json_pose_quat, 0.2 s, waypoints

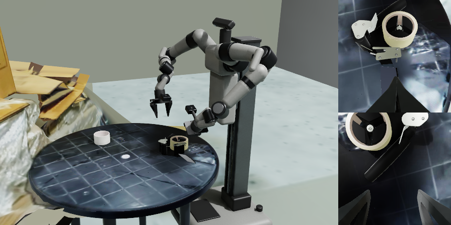R 329 -14 153, 0 32 -95, 100 0 0, 59. L 283 249 142, 3 -71 -70, -100 -3 0, 0. Camera 919 1697 827, -32 -88 -34, -94 34 0
{"right": {"position": [0.329, -0.014, 0.153], "rotation": [0.115, -0.698, -0.698, -0.113], "gripper": 0.059}, "left": {"position": [0.283, 0.249, 0.142], "rotation": [0.266, 0.663, -0.642, 0.278], "gripper": 0.000}}

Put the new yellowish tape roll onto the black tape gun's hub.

{"right": {"position": [0.330, -0.013, 0.155], "rotation": [0.112, -0.696, -0.699, -0.122], "gripper": 0.060}, "left": {"rotation": [0.265, 0.664, -0.642, 0.277]}}
